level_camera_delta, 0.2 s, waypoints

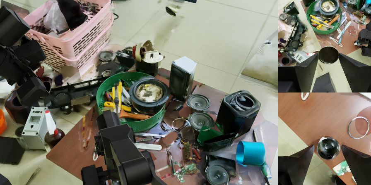R -56 741 375, -3 99 12, 95 0 30, 61. L -255 519 523, 41 87 26, 55 0 -83, 43. Camera 769, 0 72 70, 100 0 0

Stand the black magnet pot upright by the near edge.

R502470502500500500503 L500500500500500500493
